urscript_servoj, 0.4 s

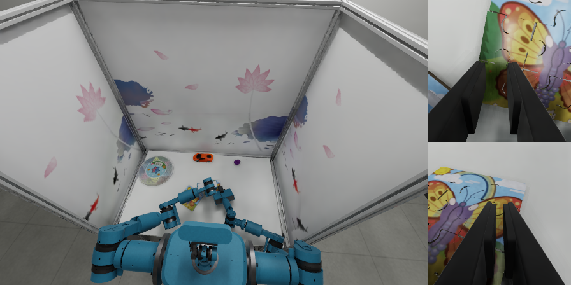R joints 121 -90 13 78 -26 -57 -108, 538 -38 18, 82 29 -49, 34 -94 1, 5. L joints -121 -110 153 -74 -4 102 -78, 514 57 26, 26 6 -96, 23 -97 0, 17. Camera -83 -29 1294, 65 4 -76, 8 -100 1
servoj([2.1118, -1.5780, 0.2322, 1.3671, -0.4544, -0.9972, -1.8819]) # right
rq_move(236) # right
servoj([-2.1090, -1.9158, 2.6662, -1.2997, -0.0720, 1.7787, -1.3549]) # left
rq_move(193) # left

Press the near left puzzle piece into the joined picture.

rq_move(241) # right
servoj([-2.1031, -1.9147, 2.6693, -1.2957, -0.0682, 1.7697, -1.3567]) # left
rq_move(198) # left
